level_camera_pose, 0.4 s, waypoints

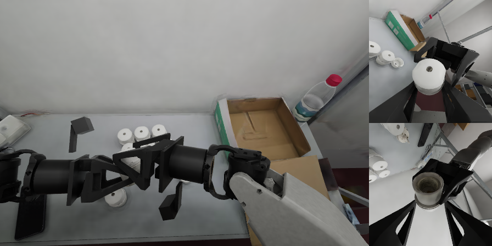R -94 317 136, -95 19 24, -30 -71 -64, 62. L -93 346 103, 97 23 10, 25 -84 -48, 47. Camera 565, 2 84 54, 100 -3 0
R477579284405519524470429436062 L477587276597523510525416452047

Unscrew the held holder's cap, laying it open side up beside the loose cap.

R475580284405519524470429436002 L476586276597523510525416451003
